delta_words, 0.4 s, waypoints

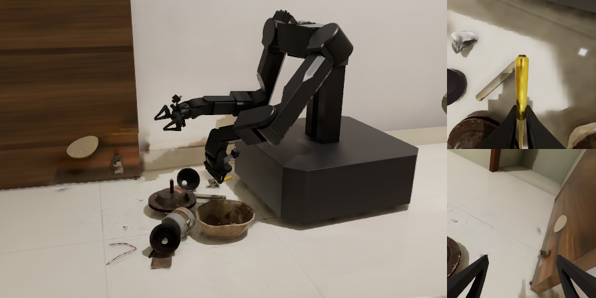R -268 608 1986, -83 28 -48, -55 -33 77, 79. L -14 782 1773, 9 92 38, 64 24 -73, 11. Camera 902, 0 34 94, 100 0 0

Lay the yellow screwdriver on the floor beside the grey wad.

R right 0 open 1 L left 8 down 50 away 101 tipaway 3 cw 22 tipleft 5 close 11
